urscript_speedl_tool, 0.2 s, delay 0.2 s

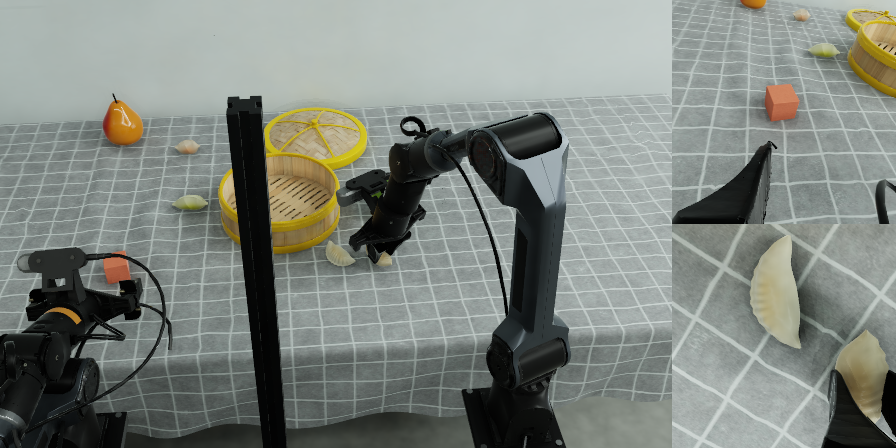R 73 838 933, -15 97 18, 81 2 59, 22. L -338 750 757, 8 44 90, 99 -14 -2, 100. Camera 862, 0 64 77, 100 0 0

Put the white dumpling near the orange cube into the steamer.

speedl(in_tool([0.050, -0.001, -0.128, 0.00, 0.00, 0.00]), a=5) # right
rq_move(255) # right
speedl(in_tool([0.000, 0.000, 0.000, 0.00, 0.00, 0.00]), a=5) # left
rq_move(0) # left
